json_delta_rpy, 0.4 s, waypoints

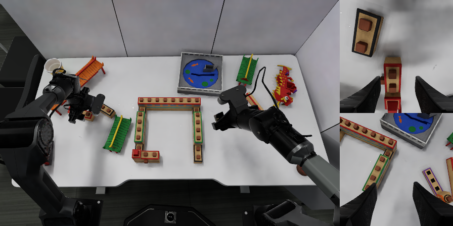R 299 -166 203, 48 23 -85, 42 -91 0, 51. L 367 351 67, 0 12 -99, -98 20 2, 51. Camera 2 -5 852, 42 2 -91, 1 -100 -2

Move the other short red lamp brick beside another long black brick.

{"right": {"position": {"x": -0.3, "y": 0.2, "z": -0.1}, "rotation": {"roll": 0.0, "pitch": 0.1, "yaw": 0.0}, "grip": 0.52}, "left": {"position": {"x": 6.2, "y": 3.0, "z": -1.7}, "rotation": {"roll": 0.5, "pitch": -0.9, "yaw": -0.7}, "grip": 0.52}}
